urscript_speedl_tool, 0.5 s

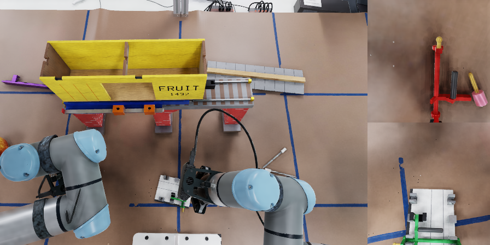R 28 737 58, -38 92 6, 18 1 98, 0. L -334 778 174, -2 96 27, -95 7 -31, 5. Camera 806, 1 94 35, 100 -1 0

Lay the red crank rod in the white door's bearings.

speedl(in_tool([-0.041, 0.028, 0.003, 0.10, 0.30, -0.20]), a=5) # right
rq_move(255) # right
speedl(in_tool([-0.020, -0.007, -0.036, 0.00, 0.00, 0.00]), a=5) # left
rq_move(255) # left
